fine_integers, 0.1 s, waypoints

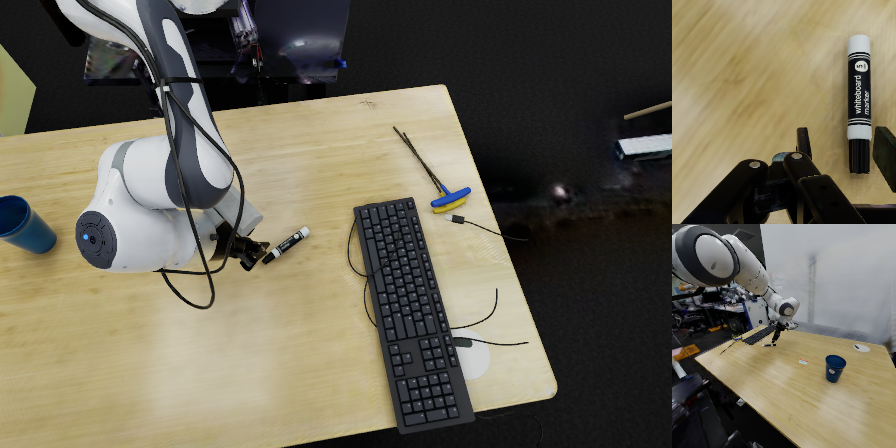R 643 168 69, -38 40 -83, 75 67 -2, 44. Camera 995 311 820, -45 1 -89, 2 100 1
64271,16845,6934,-10620,-23519,-2972,4382

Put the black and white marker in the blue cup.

64863,19147,5792,-10780,-22836,-3623,4366
